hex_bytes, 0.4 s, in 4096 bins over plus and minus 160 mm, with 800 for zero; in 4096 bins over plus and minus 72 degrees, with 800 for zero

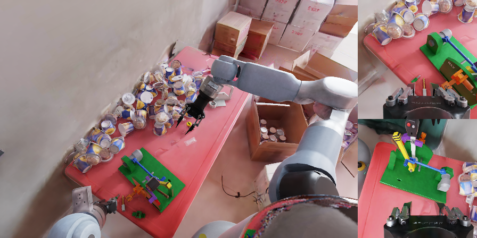R 12 706 477, -52 76 -38, -82 -32 48, 47. L -244 733 200, -10 86 49, 98 0 20, 31. Camera 906, 0 80 60, 100 0 0

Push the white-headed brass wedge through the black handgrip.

8058007FE7FF8018068C24AC9649678008047FEB5F
